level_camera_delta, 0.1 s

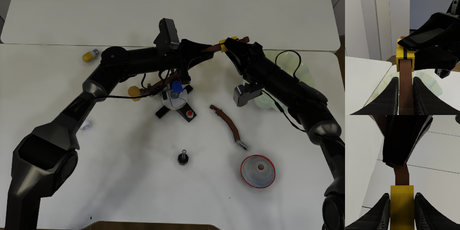R 137 589 413, -68 9 73, -17 -98 -3, 22. L 84 603 411, 97 11 23, 23 2 -97, 12. Camera 863, 0 93 38, 100 0 0

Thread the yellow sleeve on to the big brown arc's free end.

R499500500500500500498 L499501500500500500531
